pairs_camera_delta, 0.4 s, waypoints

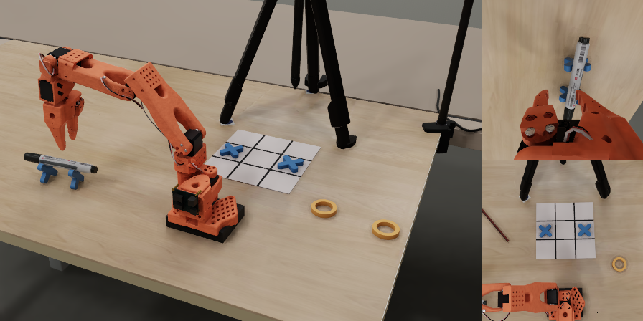R -298 -36 1006, -10 83 55, -22 52 -83, 32. Camera 565, 0 -86 -51

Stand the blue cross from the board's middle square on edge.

position x=+45 y=-21 z=+45 rotation rx=-0.7 ry=-7.6 rz=-10.1 grip=+1
